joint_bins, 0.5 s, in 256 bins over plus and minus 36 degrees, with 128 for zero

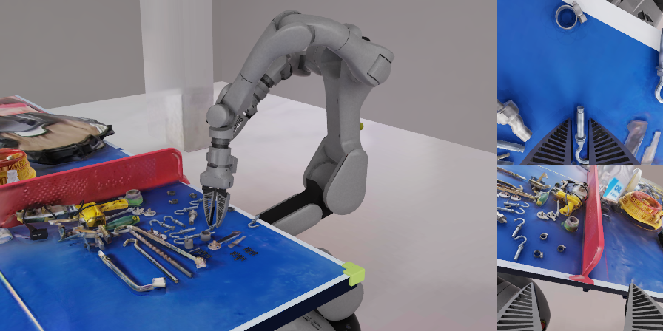R joints -138 -62 64 -167 114 -63 -55, 367 -254 196, 75 4 -66, 34 -87 34, 119. L joints -40 5 155 -102 -43 12 -35, 507 140 19, 15 15 -98, -70 71 1, 21. Camera 957 1689 795, -32 -88 -34, -94 34 0

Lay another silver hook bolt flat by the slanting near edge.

128 128 128 128 128 128 128 253 121 133 125 123 131 127 124 0
